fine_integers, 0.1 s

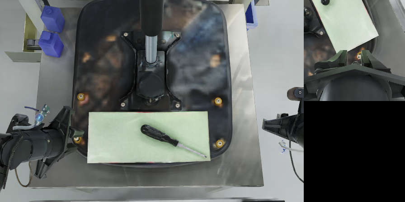R 226 -322 128, 49 -6 -87, 12 99 0, 24. L 185 178 133, 25 -37 -89, -80 43 -40, 23. Camera 27 3 919, 30 0 -95, -2 -100 0
22569,-32166,12776,1639,26229,-393,2441,18456,17844,13346,-14911,26325,-7123,2264

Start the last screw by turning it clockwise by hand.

22545,-32162,12775,1639,26227,-398,2426,19119,18541,13398,-11748,27028,-5682,2362
